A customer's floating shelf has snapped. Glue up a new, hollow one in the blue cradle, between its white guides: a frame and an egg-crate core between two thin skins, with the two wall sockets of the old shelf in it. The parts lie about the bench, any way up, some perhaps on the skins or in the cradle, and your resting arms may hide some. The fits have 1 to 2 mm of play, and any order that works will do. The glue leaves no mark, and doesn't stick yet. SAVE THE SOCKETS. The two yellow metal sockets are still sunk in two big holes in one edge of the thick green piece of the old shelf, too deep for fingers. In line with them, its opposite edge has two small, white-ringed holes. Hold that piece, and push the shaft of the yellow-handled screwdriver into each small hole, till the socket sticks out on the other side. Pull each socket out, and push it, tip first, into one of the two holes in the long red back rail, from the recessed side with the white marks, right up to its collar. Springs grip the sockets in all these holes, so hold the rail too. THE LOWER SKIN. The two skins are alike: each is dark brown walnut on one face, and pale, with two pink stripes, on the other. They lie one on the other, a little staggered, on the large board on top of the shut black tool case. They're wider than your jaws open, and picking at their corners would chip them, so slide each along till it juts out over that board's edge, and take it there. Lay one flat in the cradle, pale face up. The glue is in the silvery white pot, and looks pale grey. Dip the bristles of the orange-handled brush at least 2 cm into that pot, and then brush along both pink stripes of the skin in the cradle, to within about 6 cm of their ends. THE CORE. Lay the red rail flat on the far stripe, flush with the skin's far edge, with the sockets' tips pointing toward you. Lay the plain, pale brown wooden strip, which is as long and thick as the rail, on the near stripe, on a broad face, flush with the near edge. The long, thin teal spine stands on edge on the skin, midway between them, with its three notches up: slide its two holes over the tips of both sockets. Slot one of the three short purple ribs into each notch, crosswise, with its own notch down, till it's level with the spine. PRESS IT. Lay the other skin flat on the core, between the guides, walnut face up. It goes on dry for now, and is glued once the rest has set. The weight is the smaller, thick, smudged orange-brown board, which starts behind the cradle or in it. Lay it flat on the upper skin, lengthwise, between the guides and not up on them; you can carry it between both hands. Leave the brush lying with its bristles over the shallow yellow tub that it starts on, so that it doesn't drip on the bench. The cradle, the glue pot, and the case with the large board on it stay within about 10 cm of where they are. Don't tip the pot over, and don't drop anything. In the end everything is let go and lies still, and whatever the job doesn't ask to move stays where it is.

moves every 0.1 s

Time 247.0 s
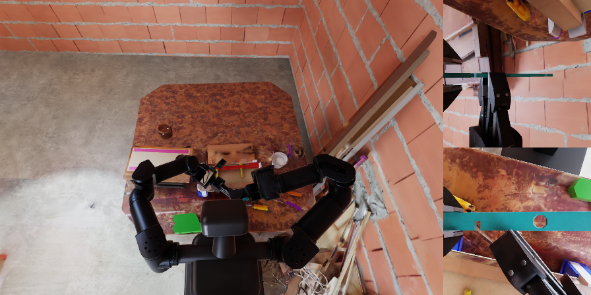C560 R532789339489599510472488595020e605702328 L517786340583514446511401491024e416742335

Re498489499 L510501492
L510501492
L506501496501500500475
L502500499501500500475
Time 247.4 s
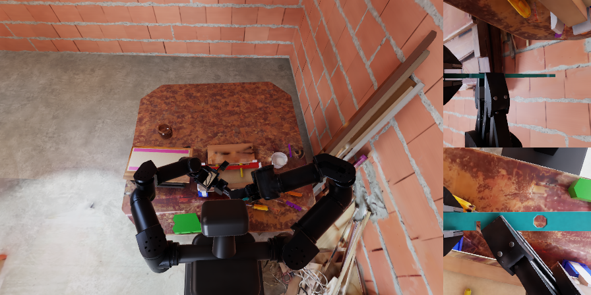C560 R532788340489599510472487595020e605700328 L520787337583515445511401490010e416742335

L501499501501500500487
L500500501501500500494
L500500501501500500494
L500500501500500500494
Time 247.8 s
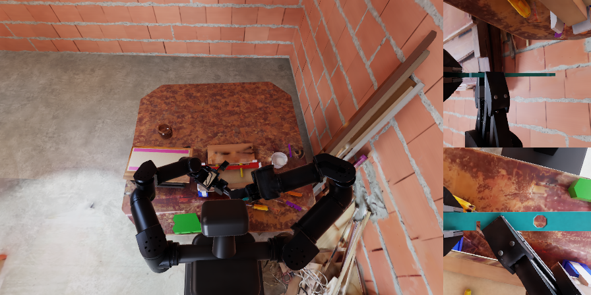C560 R532788340489599510472487595020e605699328 L520786337582515445511401490006e416742335

R500500499500500500514
R500500499500500500514
R500500500500500500511
hold
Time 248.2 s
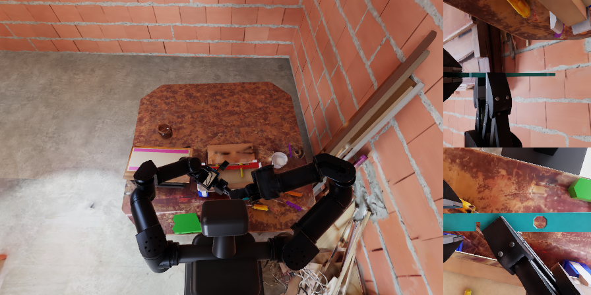C560 R532788340489599510472487595032e605699328 L520787337582515445511401490006e417742335

hold
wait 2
R500496499
R501492499
R501490499
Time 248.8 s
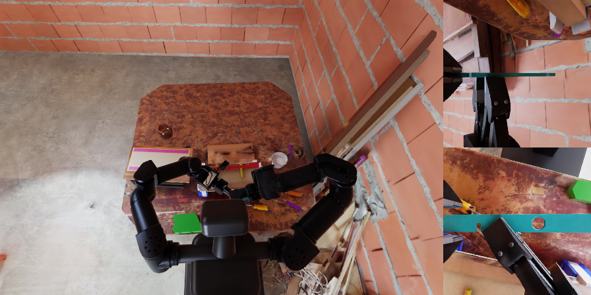C560 R532787339489599510472488595032e605698327 L520787337583515445511401490006e417742335

R502490500
R502492500e501488494
R502493500e500488494
R502493500
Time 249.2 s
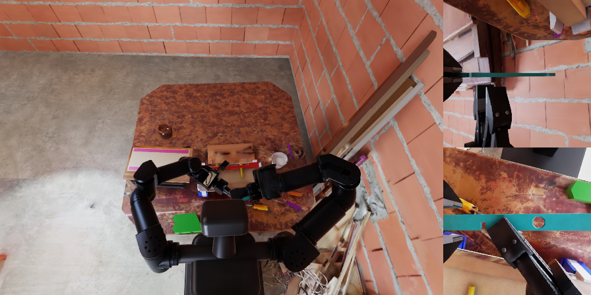C560 R533784339489599510472487595032e606695325 L520787337583515445511401490006e417742335

R501494499
R500494499
R501494500
R501495500
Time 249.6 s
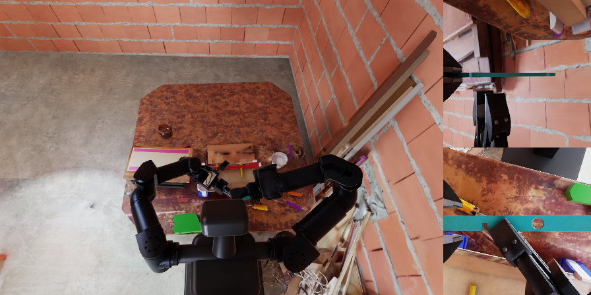C560 R533781339489599510472488595032e606693324 L520787337582515445511401490006e417742335

R501496500
R501496499
R501496499
R501496500e500492495
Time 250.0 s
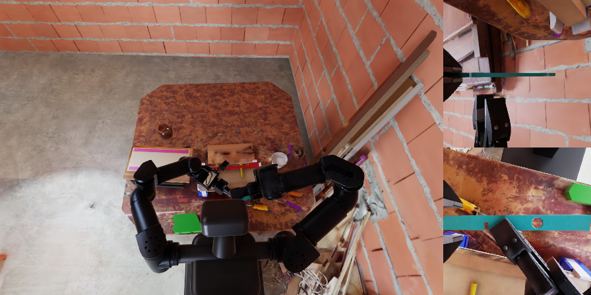C560 R533780339489599510472487595032e606692324 L520787337582515445511401490006e417742335

R501496500e500492495
R502495500
R501496499
R501496499
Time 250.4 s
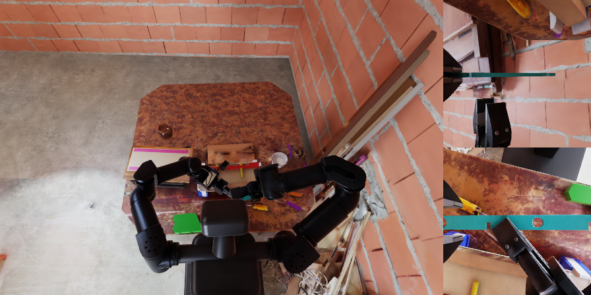C560 R533778339489599510472487595032e606690322 L520787337582515445511401490006e417742335

R501496499
R501497500
hold
hold
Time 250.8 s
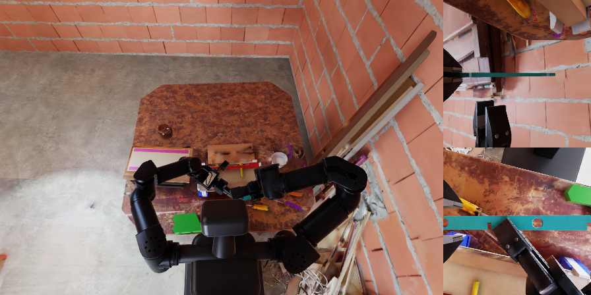C560 R534778338489599510472487595032e607690322 L520787337582515445511401490006e417742335

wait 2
L499501503504501500494
L498502506508501500494
L498500510512501500494
L496501513514502501494
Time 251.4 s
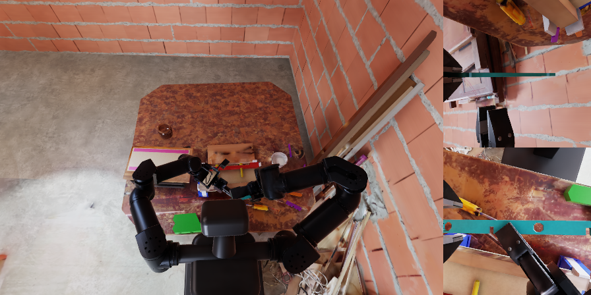C560 R534778338489599510472487595032e607690321 L519788339581521445512403480006e416741335

L495500515515502501494
L496500515516502501494
L497499511511501500494
L497499511511501500494
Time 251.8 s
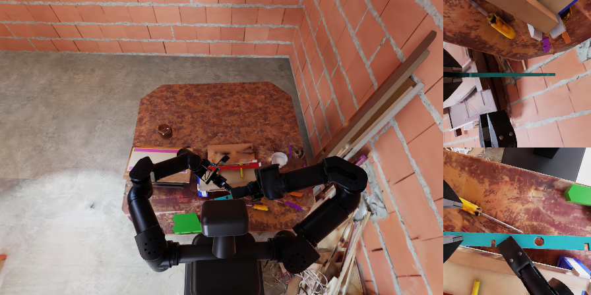C560 R534778338489599510472487595032e607690321 L517789344579534448513409461006e415737336

L495502514514502501494
L497499511511502501494
L497498511511501500494
L495501513514502501494
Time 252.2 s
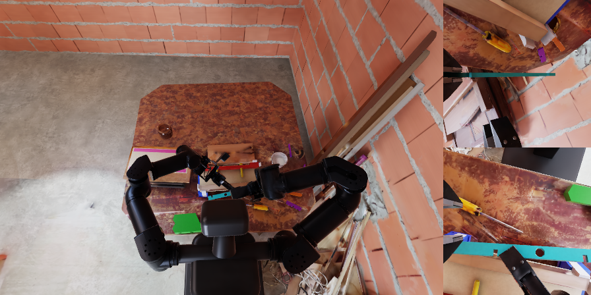C560 R534778338489599510472487595032e607690321 L515790349576546454514419443006e413733336

L496500511510501501494
L497499511511501500494
L495502514514502501494
L497499511511502500494
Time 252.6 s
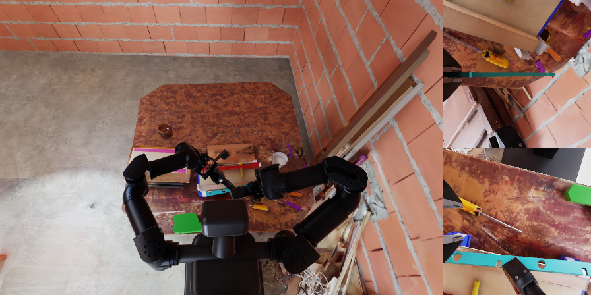C560 R534778338489599510472487595032e607690321 L513791354573555460514430430006e411731336

L498500511511502500494
L496502513514502501494
L496500510511501500494
L496501510510501500494
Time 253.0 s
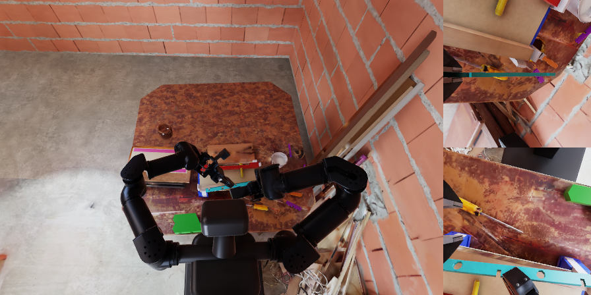C560 R534778338489599510472487595032e607690321 L511792358571562468513443419006e409729335

L495504513513502501494
L496502510511502501494
L496502509511502501494
L496503512513502501494
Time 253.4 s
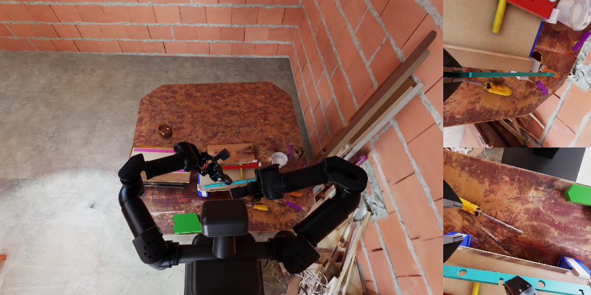C560 R534778338489599510472487595032e607690321 L510793363568569477512459410006e408727334

L496502510510501500494
L496503510511501500494
L495505512513502501494
L496504509510502501494
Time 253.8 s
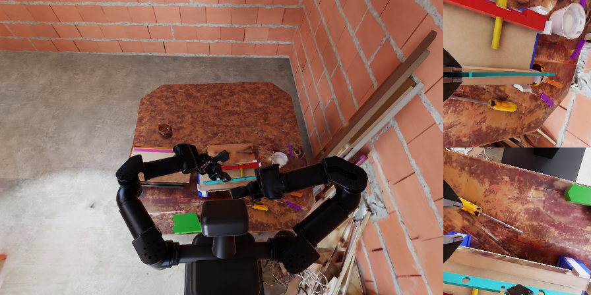C560 R534778338489599510472487595032e607690321 L508795367566574487510475404006e406727333

L496505509510502501494
L496507510512502501494
L497506509511502500494
L497507507509501500494
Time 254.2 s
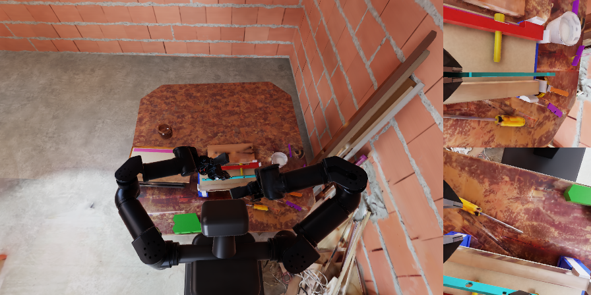C560 R534778338489599510472487595032e607690321 L506798371565576498507491401006e404727332

L497508506508501500494
L497508504507501500494
L497507504506501500494
L499507501
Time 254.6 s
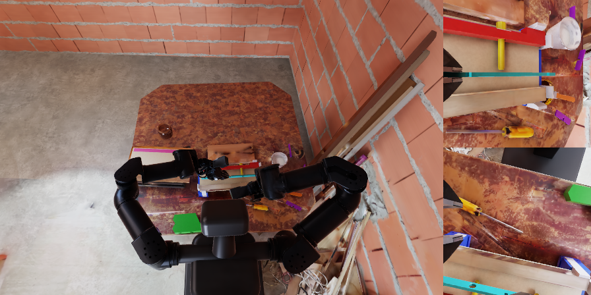C560 R534778338489599510472487595032e607690321 L505800373564577504506501400006e403728332

L500507500
L500507500
L500507500
L501506499
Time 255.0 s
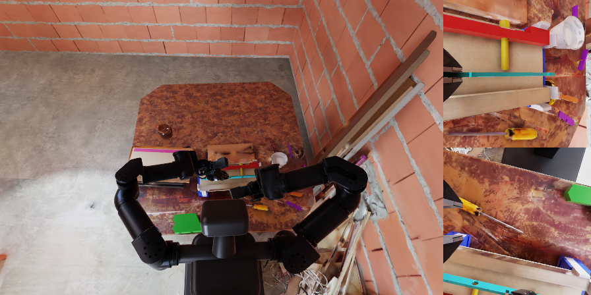C560 R534778338489599510472487595032e607690321 L505803373564577504506501400006e403729331

L501505499
L501504500
L501504500
L501503500
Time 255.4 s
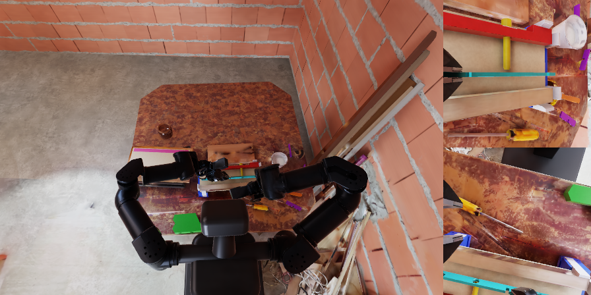C560 R534778338489599510472487595032e607690321 L505805373564577504506501400006e404730332

L501503499
L501504500
L501504500
L500504499
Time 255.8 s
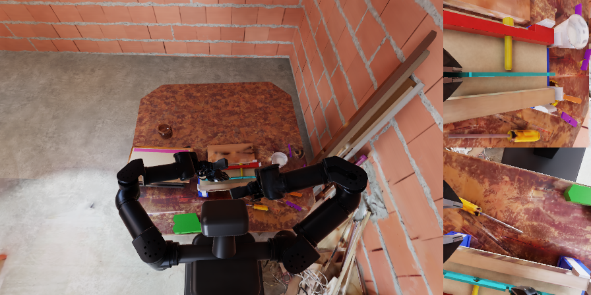C560 R534778338489599510472487595032e607690321 L505806373564577504506501400006e404731332

L501504499
L501504500
L501504500
L500504500
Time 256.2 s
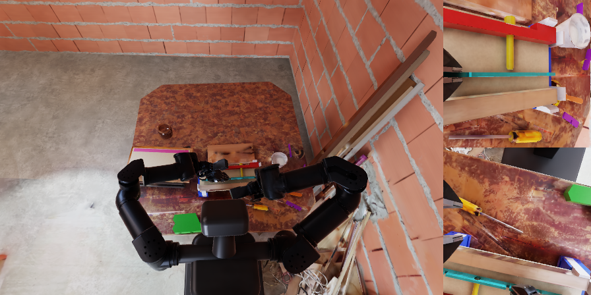C560 R534778338489599510472487595032e607690321 L505808373564577504506501400006e404731332

L500503499
hold
hold
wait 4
L500502501499500500494
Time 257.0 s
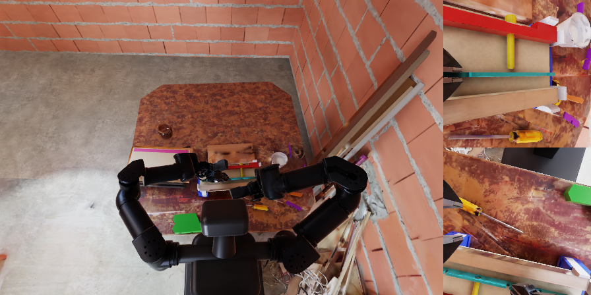C560 R534778338489599510472487595032e607690321 L505808373564577504506501400006e404732332

L500503502
L501502502
L501501502
L501500503
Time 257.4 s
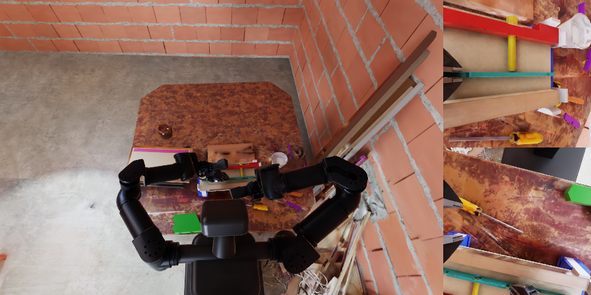C560 R534778338489599510472487595032e607690321 L505809374564577504506500400006e405732332

L500500504
L501500503
L501500504
L501500504
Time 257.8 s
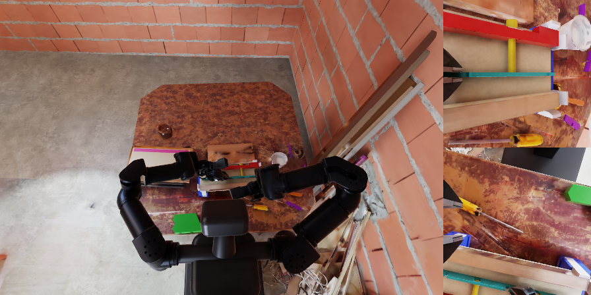C560 R534778338489599510472487595032e607690321 L505809376564577504506500400006e405732332

L500500503
L500500503
L500500504
L500500505
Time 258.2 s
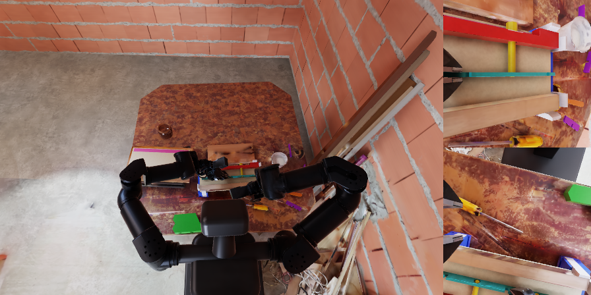C560 R534778338489599510472487595032e607690321 L505809376564576503506500400006e406732332

L500500504
L500500503
hold
hold
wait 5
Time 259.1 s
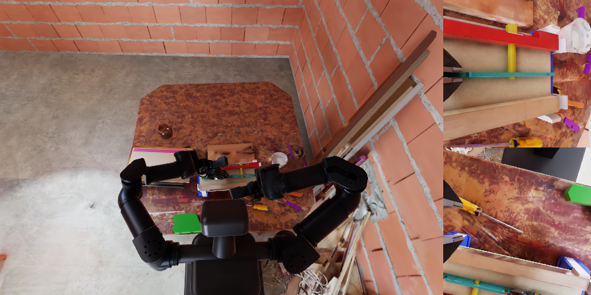C560 R534778338489599510472487595032e607690321 L505809377564576504506500400006e406732333

hold
L500500500500500500514
L500500500500500500514
L500500500499500500511
hold
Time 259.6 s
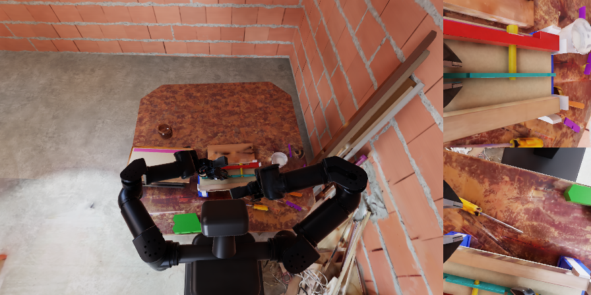C560 R534778338489599510472487595032e607690321 L505809378564577503506500400018e406732333

hold
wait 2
L498494499
L496489499
L495488501
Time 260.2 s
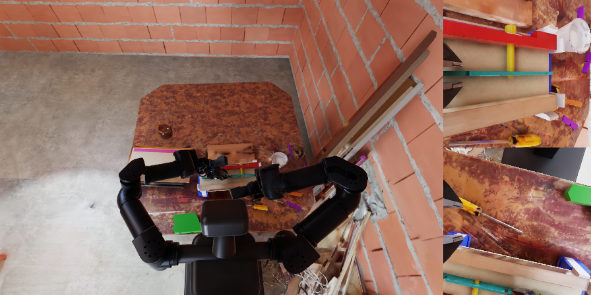C560 R534778338489599510472487595032e607690321 L504807377564577503506499400019e405731332

L495488502
L494487501
L494485501
L494486501
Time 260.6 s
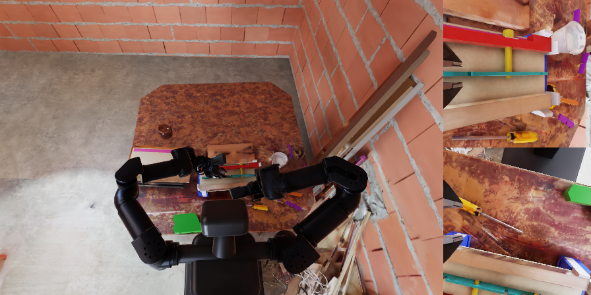C560 R534778338489599510472487595032e607690321 L502801377564577503506499400019e403728332

L497492501
L498498501
hold
hold
R500501502499501501500e503504499
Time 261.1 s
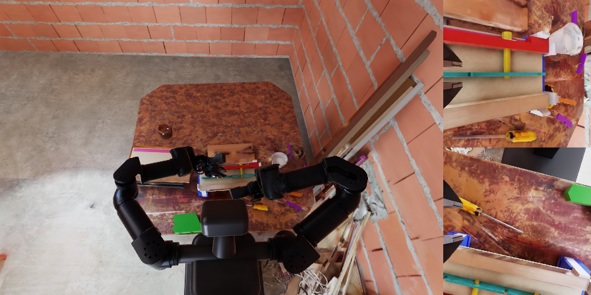C560 R534778339489599510472487595032e608691321 L502800377564577503506499400019e403727331

R501505509498505504500e510515497
R506513518497510508500e520529492
R517523524496515510500e529542484
R533535524494521509500e533550474
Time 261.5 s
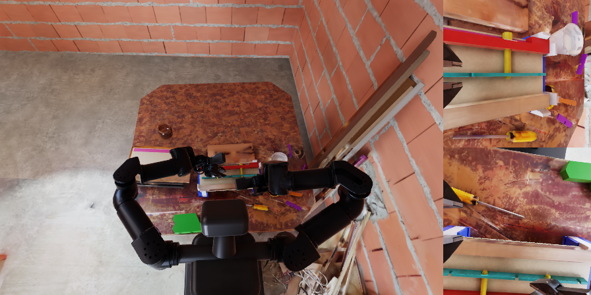C560 R538783348480597510489487599032e616702316 L502800377564577503506499400019e402727331

R551547519493525506500e533551464
R571556509492527503500e531547453
R588563493491527498500e527539443
R599564476489527494500e520528441
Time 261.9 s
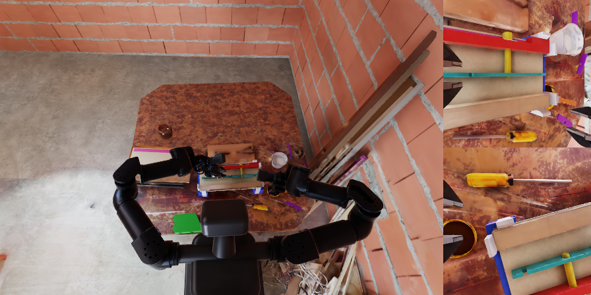C560 R568804354484598510525495597032e628719298 L502800377564577503506499400019e402727331

R599558460489524491500e514517443
R591546453490519489500e509507449
R571533453490514491500e505501461
R544519467494509494500e502499476
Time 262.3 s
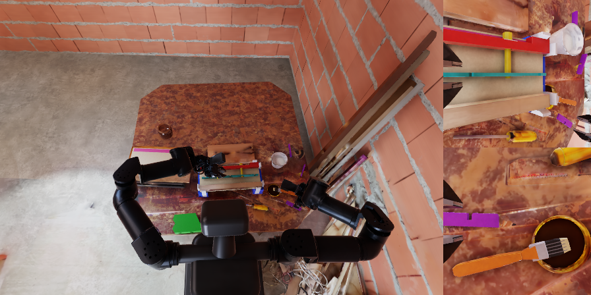C560 R602820340499600501547500588032e632722281 L502800377564577503506499400019e402727331

R517507486498504498500e501499490
R503502496
hold
hold
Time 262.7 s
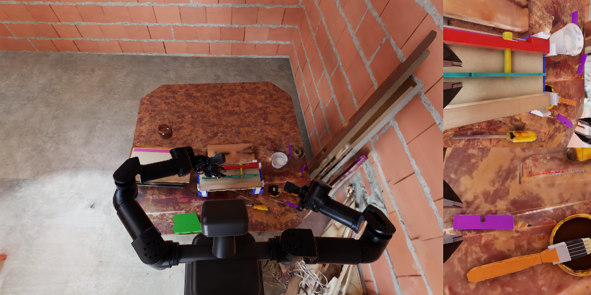C560 R604821337500600500549500587032e632722279 L502800377564577503506499400019e402727331

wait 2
R501508500500500500510
R501516500500500500510
R499519498499500500506
R499518497
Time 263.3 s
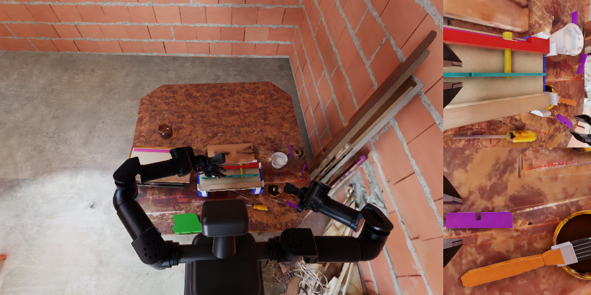C560 R605826338500600501549500587041e632723281 L502800377564577503506499400019e402727331

R499516498
R499515498
R499509499499499500460
R499503499499499500460
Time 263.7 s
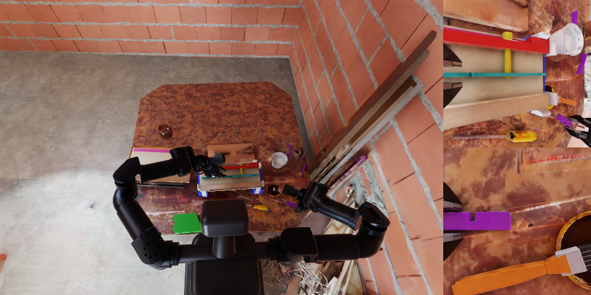C560 R605831337500600500549500587024e632724283 L502800377564577503506499400019e402727331

R499501499499500500472
R499501500500500500481
R499501500500500500481
R499501500500499500481
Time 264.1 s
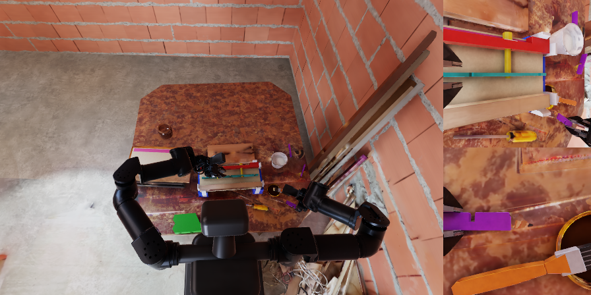C560 R605831337500600500549500587020e632724283 L502800377564577503506499400019e402727331

R499491499
R499482499
R500470502
R501463503
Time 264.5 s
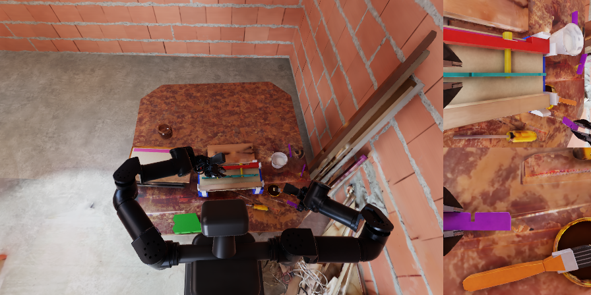C560 R605823336500600498548502588020e632722279 L502800377564577503506499400019e402727331

R500458504
R500457503
R500458504
R501460503
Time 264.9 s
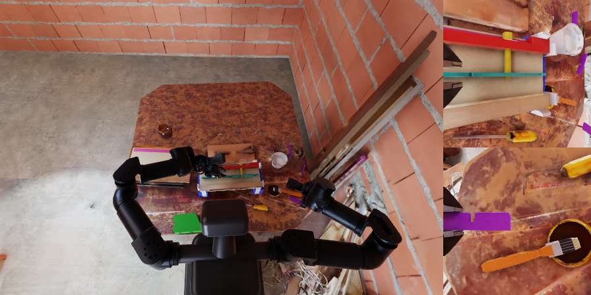C560 R605806337500600498548502588020e633720273 L502800377564577503506499400019e402727331

R500477503
R500493503
R500499500
hold
R498498505501499500490e500500503
